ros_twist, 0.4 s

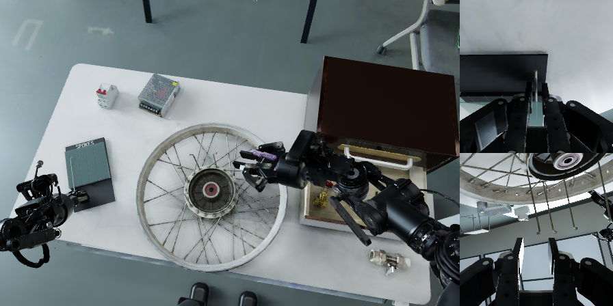R 430 16 211, 21 85 -49, -92 33 19, 30. L 305 488 20, 46 23 -86, -45 89 0, 15. Camera 155 -5 950, 36 7 -93, 18 -98 0

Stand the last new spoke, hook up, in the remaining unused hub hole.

right_twist: {linear: {x: -0.003, y: -0.002, z: 0.000}, angular: {x: 0.01, y: 0.01, z: 0.00}}
right_gripper: {position: 0.030}
left_twist: {linear: {x: -0.002, y: 0.000, z: -0.001}, angular: {x: -0.01, y: -0.01, z: 0.00}}
left_gripper: {position: 0.000}
